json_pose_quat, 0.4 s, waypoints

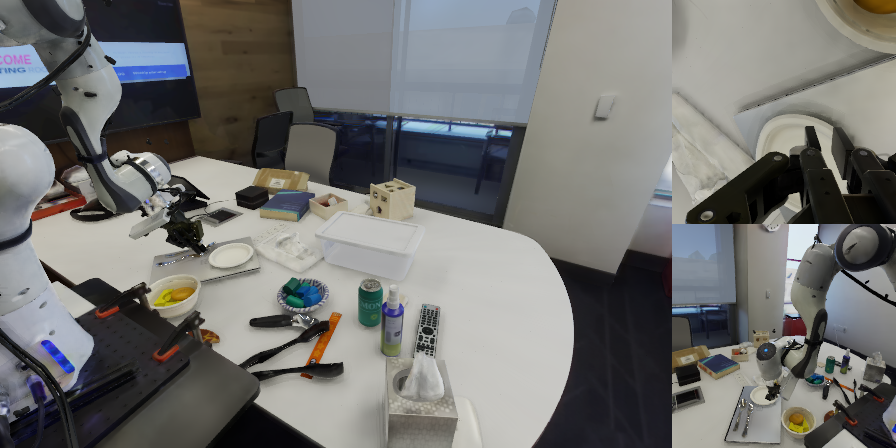R 455 212 115, 29 -38 -88, -37 80 -47, 17. Camera -61 -624 649, 75 48 -46, 52 -85 -2
{"arm": {"position": [0.455, 0.212, 0.115], "rotation": [0.100, -0.219, 0.945, -0.223], "gripper": 0.017}}

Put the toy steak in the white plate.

{"arm": {"position": [0.388, 0.143, 0.119], "rotation": [0.003, -0.037, 0.999, -0.018]}}
